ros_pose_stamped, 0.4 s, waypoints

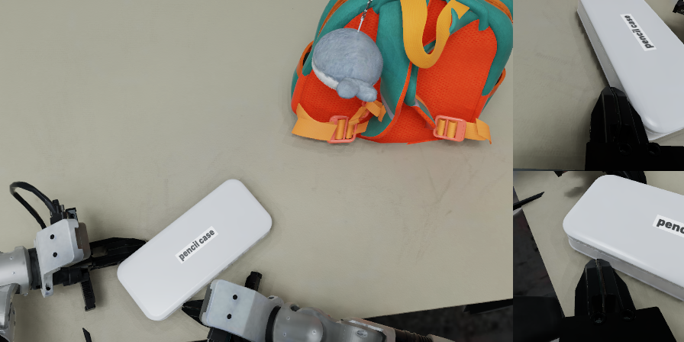R 168 105 12, 23 87 -43, 96 -27 -2, 0. L 247 177 20, 30 -87 -40, -95 -32 -1, 0. Camera 100 22 681, 35 0 -93, -1 -100 0
right_pose: {position: {x: 0.1677, y: 0.1049, z: 0.0118}, orientation: {x: -0.676, y: -0.507, z: -0.420, w: 0.331}}
right_gripper: {position: 0.0000}
left_pose: {position: {x: 0.2473, y: 0.1773, z: 0.0203}, orientation: {x: 0.677, y: -0.489, z: 0.449, w: 0.317}}
left_gripper: {position: 0.0000}

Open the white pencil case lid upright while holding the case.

right_pose: {position: {x: 0.1678, y: 0.1065, z: 0.0168}, orientation: {x: -0.671, y: -0.504, z: -0.429, w: 0.334}}
left_pose: {position: {x: 0.2353, y: 0.1691, z: 0.0165}, orientation: {x: 0.666, y: -0.501, z: 0.436, w: 0.339}}
